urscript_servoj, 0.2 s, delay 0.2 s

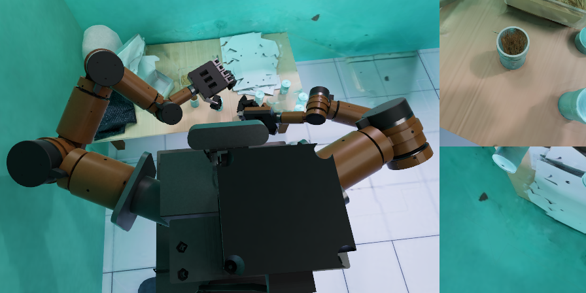R joints 116 -69 44 95 -138 26 -97, 409 -179 66, 92 -27 -27, -33 -92 -20, 65, tips -96 -71 152, -114 -139 155, -89 -156 152, -37 -90 42, -19 -109 34. L joints -30 96 -147 102 -4 -65 60, 438 -18 123, 8 -3 -100, 92 -38 9, 71, tips -96 69 154, -117 143 154, -94 163 152, -37 91 42, -19 109 34. Camera -281 27 1224, 39 -2 -92, -8 -100 -2
servoj([2.0277, -1.1993, 0.7635, 1.6551, -2.4155, 0.4500, -1.6895]) # right
rq_move(144) # right
set_thumb([-0.096, -0.071, 0.152]) # right
set_index([-0.114, -0.139, 0.155]) # right
set_middle([-0.089, -0.156, 0.152]) # right
set_ring([-0.037, -0.090, 0.042]) # right
set_little([-0.019, -0.109, 0.034]) # right
servoj([-0.5174, 1.6674, -2.5660, 1.7739, -0.0678, -1.1385, 1.0421]) # left
rq_move(134) # left
set_thumb([-0.096, 0.069, 0.154]) # left
set_index([-0.117, 0.143, 0.154]) # left
set_middle([-0.094, 0.163, 0.152]) # left
set_ring([-0.037, 0.091, 0.042]) # left
set_little([-0.019, 0.109, 0.034]) # left

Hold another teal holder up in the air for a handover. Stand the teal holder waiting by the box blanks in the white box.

servoj([2.1309, -1.0463, 0.5765, 1.5277, -2.0923, 0.2252, -1.8536]) # right
rq_move(146) # right
set_index([-0.114, -0.138, 0.155]) # right
servoj([-0.3563, 1.6375, -2.5389, 1.7236, 0.0729, -1.1503, 1.0570]) # left
rq_move(136) # left
set_thumb([-0.097, 0.068, 0.154]) # left
set_index([-0.117, 0.142, 0.154]) # left
set_middle([-0.093, 0.162, 0.152]) # left
set_little([-0.019, 0.110, 0.034]) # left
